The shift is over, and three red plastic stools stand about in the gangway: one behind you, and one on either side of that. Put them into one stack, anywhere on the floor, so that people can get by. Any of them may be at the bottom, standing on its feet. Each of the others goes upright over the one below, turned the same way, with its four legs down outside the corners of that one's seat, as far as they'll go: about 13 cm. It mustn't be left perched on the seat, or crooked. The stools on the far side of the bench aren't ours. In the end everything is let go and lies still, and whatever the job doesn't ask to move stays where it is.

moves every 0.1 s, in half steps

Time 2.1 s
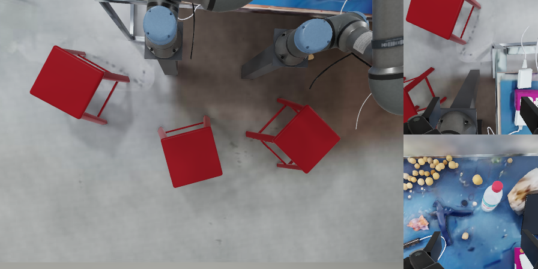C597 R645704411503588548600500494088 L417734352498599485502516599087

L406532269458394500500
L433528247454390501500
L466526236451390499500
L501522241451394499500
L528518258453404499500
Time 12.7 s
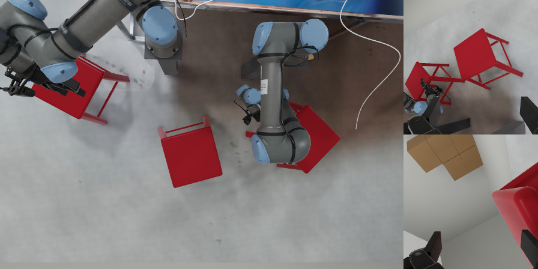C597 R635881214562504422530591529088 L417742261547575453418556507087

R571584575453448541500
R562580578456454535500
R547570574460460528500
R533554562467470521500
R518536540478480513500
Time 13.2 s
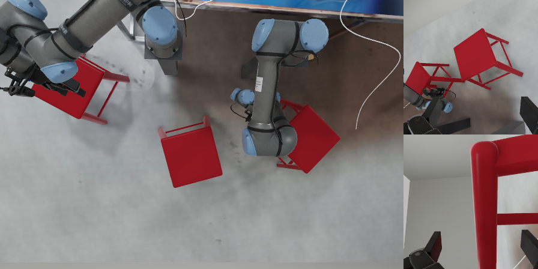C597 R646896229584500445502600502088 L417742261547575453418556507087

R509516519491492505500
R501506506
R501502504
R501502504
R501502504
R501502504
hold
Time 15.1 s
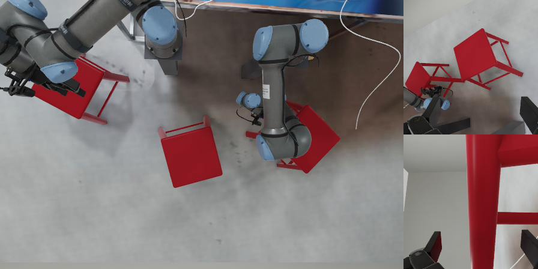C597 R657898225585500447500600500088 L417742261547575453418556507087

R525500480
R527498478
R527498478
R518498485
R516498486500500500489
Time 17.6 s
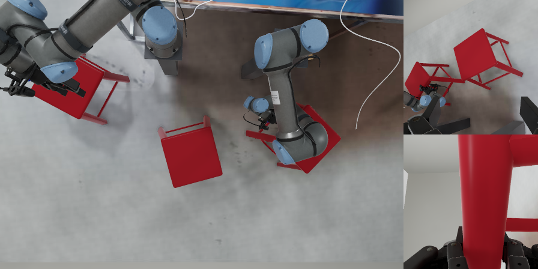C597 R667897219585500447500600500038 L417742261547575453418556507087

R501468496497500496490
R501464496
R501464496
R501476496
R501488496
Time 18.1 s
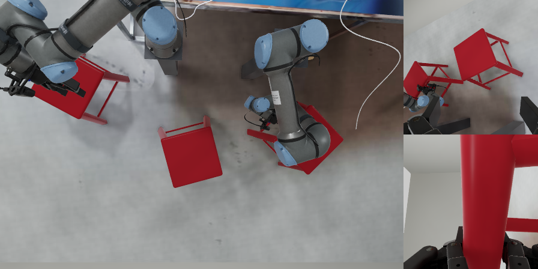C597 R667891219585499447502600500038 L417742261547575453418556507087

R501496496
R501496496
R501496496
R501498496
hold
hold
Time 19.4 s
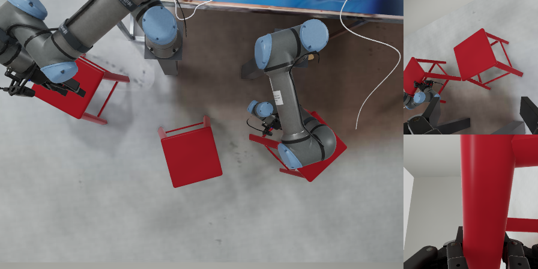C597 R668882208583497444502600499038 L417742261547575453418556507087

R511382393498512500490
R511364391498516500490
R509344392500518500490
R506330402500518500490
R500320413498518500490
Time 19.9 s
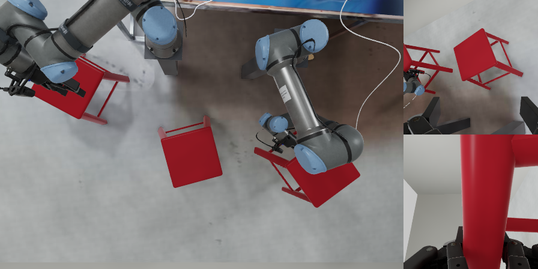C597 R670848184575497434502600498038 L417742261547575453418556507087

R494316430498518500490
R488316447498520500490
R481322466498520500490
R475334483498518500490
R471348496498518500490
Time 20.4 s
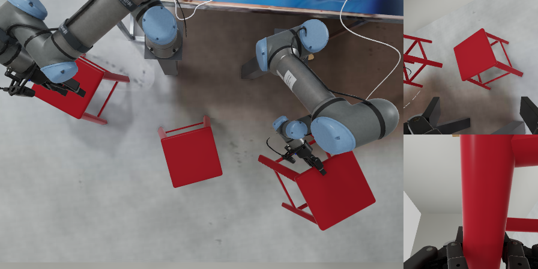C597 R666807174564496423501600496038 L417742261547575453418556507087

R469364509500516500490
R468382517498514502490
R469402521498512502490
R473424520498510500490
R478446517500508500490
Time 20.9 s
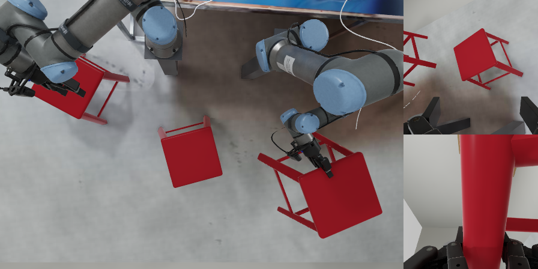C597 R659783178555496417500600495038 L417742261547575453418556507087

R486470512
R495488505
hold
hold
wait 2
R495498495500504500490
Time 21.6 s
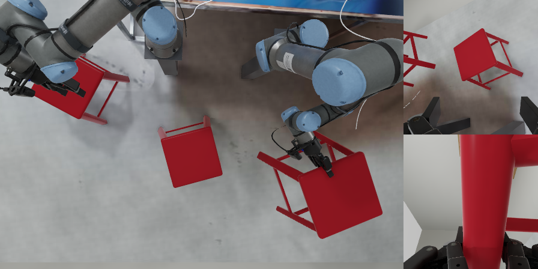C597 R658781179554496416500600496038 L417742261547575453418556507087

R480496485500510500490
R455494470498520500490
R429492458498528500490
R402490447496538501490
R381490442496546501490
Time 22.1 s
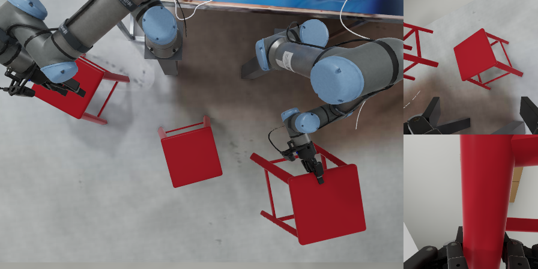C597 R644779171536495407499600494038 L417742261547575453418556507087

R359488446496554501490
R342488452498560500490
R323488465498564500490
R315486480498568500490
R310486497498570500490
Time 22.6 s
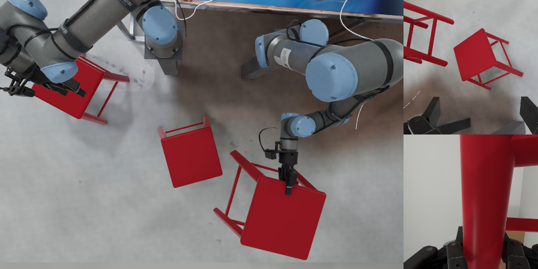C597 R605776162487493401495600493038 L417742261547575453418556507087

R311490517500570500490
R313492535500570500490
R324494554502568498490
R338496566502566498490
R355498575502562498490
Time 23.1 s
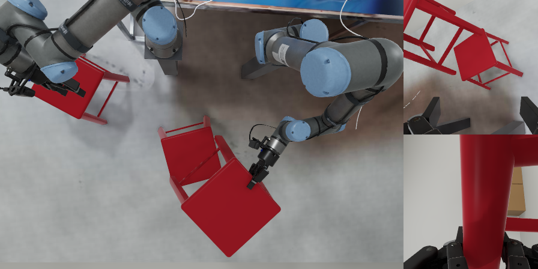C597 R564774173437494423494600497038 L417742261547575453418556507087

R374498579502558498490
R394502580502552498490
R414504575502544498490
R434504564502536498490
R455502549502526498490
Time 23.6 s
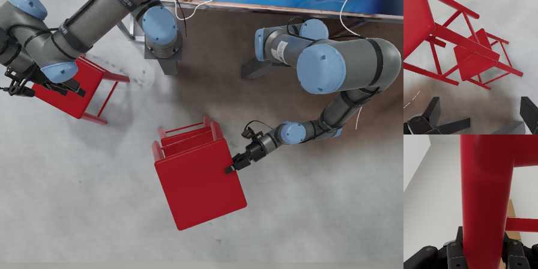C597 R543774189413496451495600500038 L417742261547575453418556507087

R474504530502516500490
R490502514502506500490
hold
hold
hold
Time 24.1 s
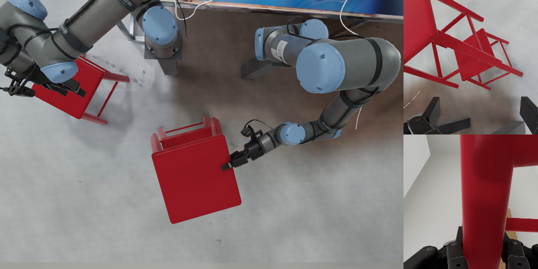C597 R541774192411496455495600501038 L417742261547575453418556507087

hold
R500512500
R500524502
R500532502500502500490
R499532504
R498532502
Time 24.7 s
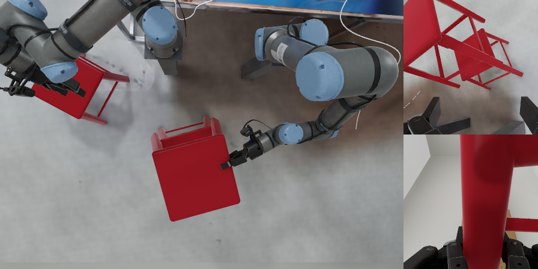C597 R541779192410496456495600500038 L417742261547575453418556507087

R500532502
R500534502
R500532502
R500532502
R500532502
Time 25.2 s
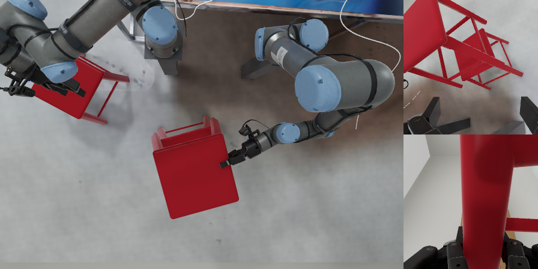C597 R541785192410496456495600500038 L417742261547575453418556507087

R500534502
R500532500
R500532502
R500532502
R500532502
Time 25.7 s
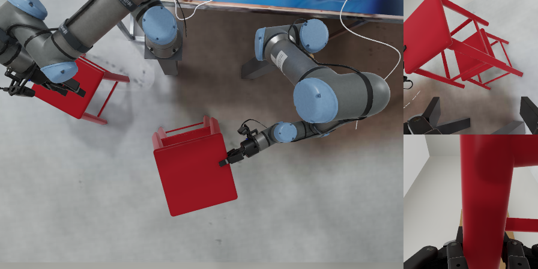C597 R541792192410496456495600500038 L417742261547575453418556507087

R500532502
R500532500
R500532500
R500532500
R500532500
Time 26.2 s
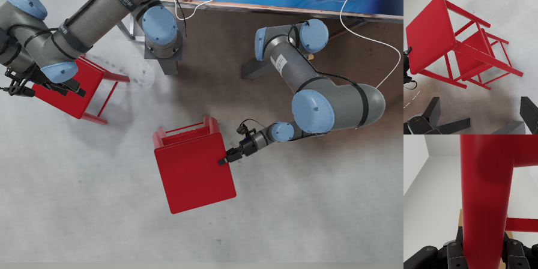C597 R541799192410496456495600500038 L417742261547575453418556507087

R500532500
R500532500
R500532502
R500532502
R500532502
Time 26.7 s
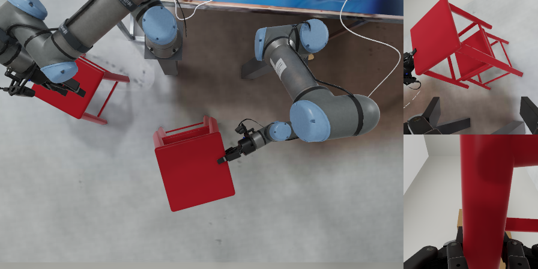C597 R541806192410496456495600500038 L417742261547575453418556507087

R500532500
R500530500
R500530500
R500528502
R500528502
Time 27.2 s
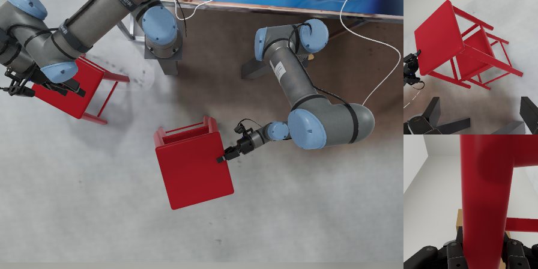C597 R541812192410496456495600500038 L417742261547575453418556507087

R500522502
R500518500
R500512500
R500510502
R500508502
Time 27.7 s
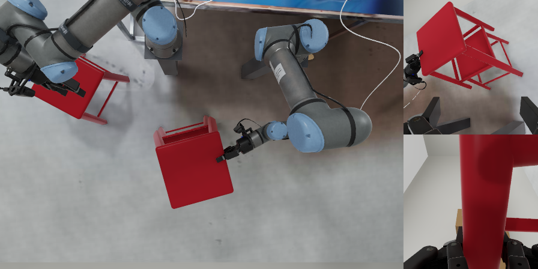C597 R541815192410496456495600500038 L417742261547575453418556507087

R500506502
R500504502500500500540
R500504502500500500540
R500504502500500500540
R500504502502500502540
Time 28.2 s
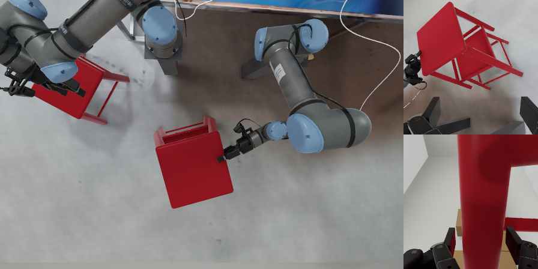C597 R541815192410496456495600500066 L417742261547575453418556507087

R502502502502500500529
R502502502500500500516
R511500506500498500500
R517498508498496500500
R526500512500492500500
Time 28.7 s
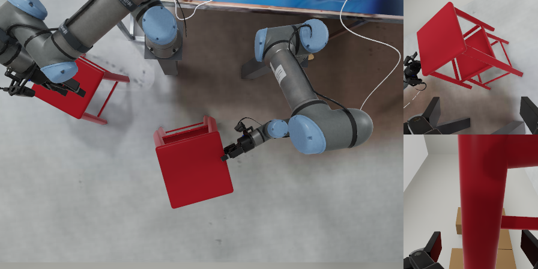C597 R543816193411496454495600500088 L417742261547575453418556507087

R528500512500492500500
R530498514500492500500
R528498512500492500500
R528498512500492500500
R528500512500492500500
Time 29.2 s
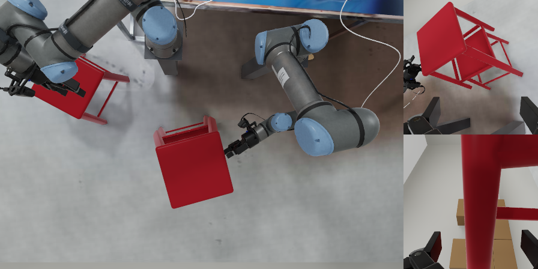C597 R549816196415496448495600500088 L417742261547575453418556507087

R528500514500492500500
R528500514500492500500
R528500514500492500500
R528502512500494500500
R518502510
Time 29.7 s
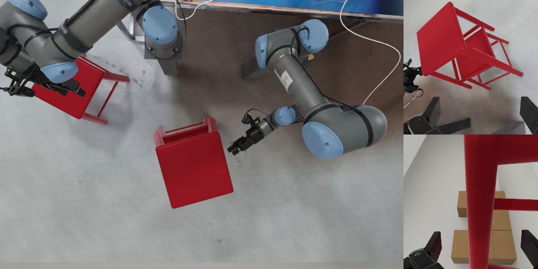C597 R556815199418496443495600499088 L417742261547575453418556507087

R515502508502496500500
R516500510502494500500
R518500510502494500500
R517488508
R515480506
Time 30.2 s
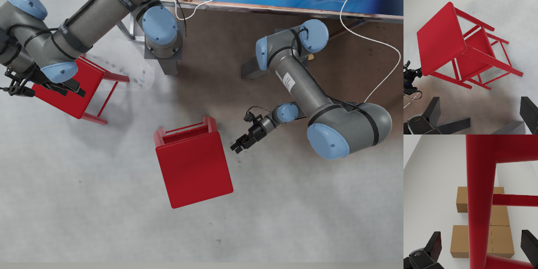C597 R559815201419496441496600500088 L417742261547575453418556507087

R513470506
R511470505
R507470505
R507470503
R502480502
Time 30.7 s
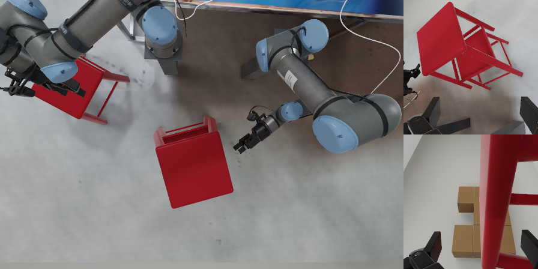C597 R561808202419496441496600500088 L417742261547575453418556507087

R502492502
hold
hold
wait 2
R504506499
R520524495504502499500
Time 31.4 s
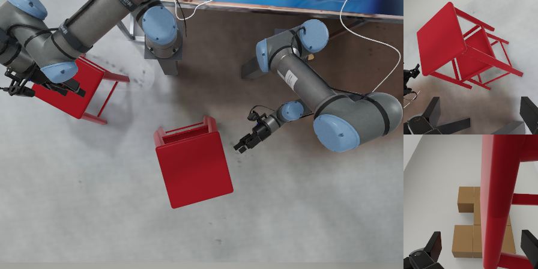C597 R562808202419496441496600500088 L417742261547575453418556507087

R542548494506506499500
R564572495510508499500
R579584503510510501500
R595588513510512503500
R603584528509514509500
